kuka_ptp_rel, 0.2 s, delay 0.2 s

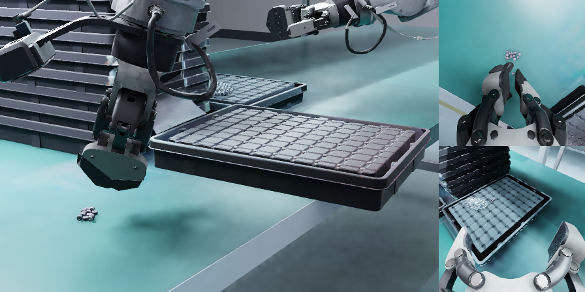R joints -134 -77 114 -106 -81 -31 -21, 260 -342 123, 93 26 -24, 27 -96 2, 121. L joints 68 -65 -60 -90 59 36 -71, 427 238 41, 29 5 -96, 17 -98 0, 2. Camera 288 767 233, 6 -96 -29, -100 -7 0

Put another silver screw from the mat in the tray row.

L: PTP_REL {A1 0.01, A2 0.05, A3 0.04, A4 -0.22, A5 0.06, A6 0.10, A7 -0.12}
L: GRIP(0.0)
